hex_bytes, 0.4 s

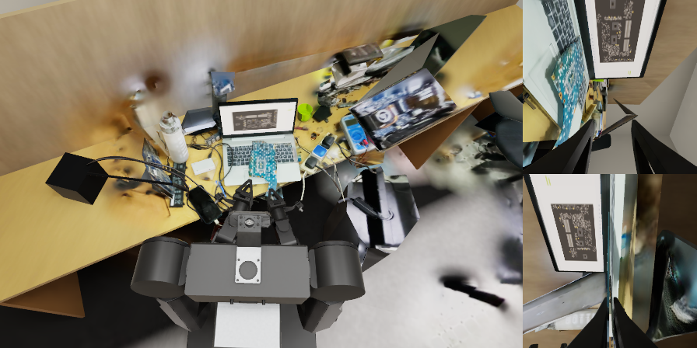R 62 1182 552, -24 4 97, 0 100 -4, 5. L -26 1102 544, 31 1 95, 0 -100 1, 36. Camera 1205, 2 88 47, 100 -2 0

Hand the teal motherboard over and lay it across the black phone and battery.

9575656DC7EB59A7EFFFF800800800800800800A5D
